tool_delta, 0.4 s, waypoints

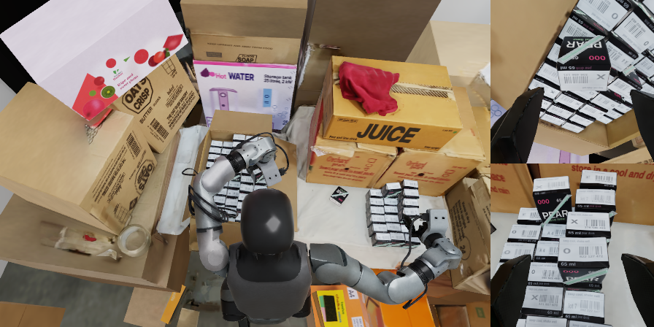R 531 924 300, 0 56 83, 100 3 -2, 67. L 31 886 463, -8 99 14, -90 -1 -43, 67. Camera 1077, -2 88 47, 100 2 0

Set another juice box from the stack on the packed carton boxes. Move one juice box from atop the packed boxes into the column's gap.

R497508495497498499499 L501497499500499502499
